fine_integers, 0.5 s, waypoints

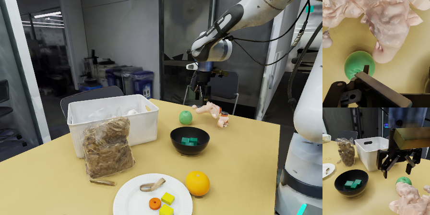R 407 -301 150, 2 1 -100, -65 76 0, 88. Camera 180 581 451, 43 -83 -35, -89 -46 0
40720,-30071,14962,-10761,29309,136,8753

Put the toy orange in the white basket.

34639,-9083,14161,-12485,29495,-508,8799
